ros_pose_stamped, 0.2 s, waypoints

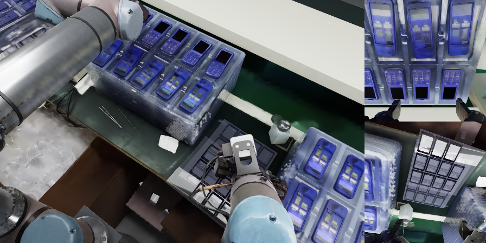R 385 -26 257, 56 14 -82, -24 97 0, 88. L 606 494 311, 50 -1 -87, 0 100 -1, 88. Camera 149 2 834, 38 27 -88, 56 -83 0
right_pose: {position: {x: 0.3848, y: -0.0259, z: 0.2567}, orientation: {x: -0.115, y: 0.947, z: 0.036, w: 0.299}}
right_gripper: {position: 0.0876}
left_pose: {position: {x: 0.6058, y: 0.4937, z: 0.3106}, orientation: {x: -0.001, y: 0.966, z: -0.004, w: 0.257}}
left_gripper: {position: 0.0876}

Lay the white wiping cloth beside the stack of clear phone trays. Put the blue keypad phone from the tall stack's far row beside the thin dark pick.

right_pose: {position: {x: 0.3841, y: 0.0817, z: 0.1962}, orientation: {x: -0.154, y: 0.934, z: 0.054, w: 0.317}}
left_pose: {position: {x: 0.6740, y: 0.5509, z: 0.2666}, orientation: {x: 0.001, y: 0.966, z: 0.000, w: 0.258}}
